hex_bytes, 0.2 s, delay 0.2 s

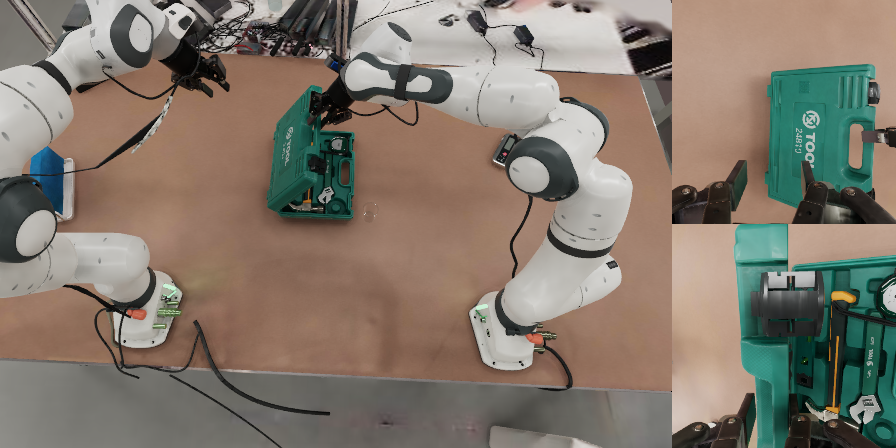R -40 911 731, -57 82 -10, 82 57 -2, 30. L -291 787 735, 41 90 12, 91 -42 0, 49. Camera 1172, 2 91 41, 100 -2 0

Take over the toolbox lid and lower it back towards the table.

800800800800800800A797FB80C8098008008006E1
